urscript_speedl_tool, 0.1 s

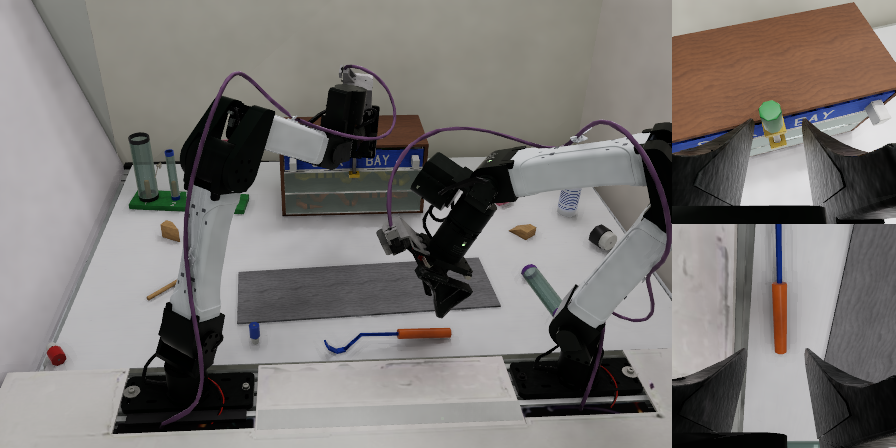R 162 731 882, -47 88 -10, -19 1 98, 54. L 41 627 1262, 18 22 96, 98 2 -19, 44. Camera 822, 0 55 84, 100 0 0

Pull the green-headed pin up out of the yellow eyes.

speedl(in_tool([0.000, 0.000, 0.000, 0.00, 0.00, 0.00]), a=5) # right
rq_move(110) # right
speedl(in_tool([0.001, -0.004, 0.000, 0.00, 0.00, 0.00]), a=5) # left
rq_move(137) # left
